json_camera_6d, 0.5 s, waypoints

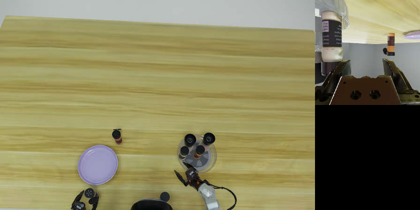R 105 291 1106, -63 -48 61, -74 59 -30, 48. L -302 408 1079, 31 -65 69, -94 -31 14, 65. Camera 1218, 2 -44 -90
{"right": {"position": [0.105, 0.291, 1.106], "rotation": [0.213, 0.643, 0.735, -0.744, 0.595, -0.305], "gripper": 0.048}, "left": {"position": [-0.302, 0.408, 1.079], "rotation": [-0.120, 0.696, 0.707, -0.942, -0.306, 0.141], "gripper": 0.065}}

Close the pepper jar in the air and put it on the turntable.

{"right": {"position": [0.100, 0.287, 1.101], "rotation": [0.214, 0.636, 0.741, -0.719, 0.616, -0.321], "gripper": 0.049}, "left": {"position": [-0.297, 0.404, 1.087], "rotation": [-0.119, 0.692, 0.712, -0.936, -0.317, 0.152], "gripper": 0.066}}
